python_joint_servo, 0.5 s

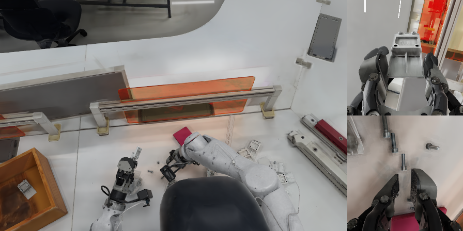R joints -13 -86 -20 -40 -84 -41 -13, 505 27 29, 7 46 -89, 76 55 35, 16. L joints 102 -78 -87 -106 158 19 23, 436 180 279, 86 -43 26, 19 -20 -96, 48. Camera 59 38 1257, 50 -3 -87, -10 -99 -2
right.servo_j([-0.223, -1.494, -0.352, -0.696, -1.465, -0.714, -0.225])
right.gripper.move(0.016)
left.servo_j([1.787, -1.368, -1.519, -1.853, 2.762, 0.326, 0.397])
left.gripper.move(0.048)

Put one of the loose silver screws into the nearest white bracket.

right.servo_j([-0.258, -1.558, -0.372, -0.586, -1.489, -0.698, -0.277])
left.gripper.move(0.004)
